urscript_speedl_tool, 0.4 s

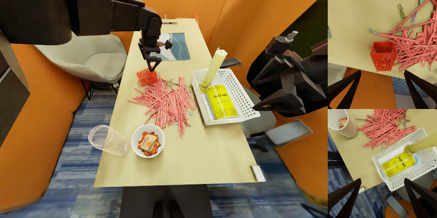R 265 223 185, -35 93 14, 40 1 92, 99. L -72 331 460, -18 98 -7, 38 0 -92, 99. Base. Camera 444, 1 86 51, 100 -1 0

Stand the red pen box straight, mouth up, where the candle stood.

speedl(in_tool([0.000, 0.000, 0.000, 0.00, 0.00, 0.00]), a=5) # right
rq_move(0) # right
speedl(in_tool([0.018, 0.010, 0.089, 0.00, -0.02, -0.01]), a=5) # left
rq_move(1) # left
set_base([0.000, 0.000, 0.000])
